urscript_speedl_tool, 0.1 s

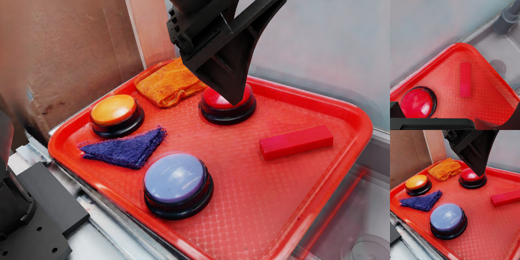R -1 210 332, 51 86 9, 16 0 -99, 57. Camera 327, -10 63 77, 99 16 0

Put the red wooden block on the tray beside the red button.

speedl(in_tool([0.014, 0.006, 0.015, 0.00, 0.02, 0.01]), a=5)
rq_move(60)
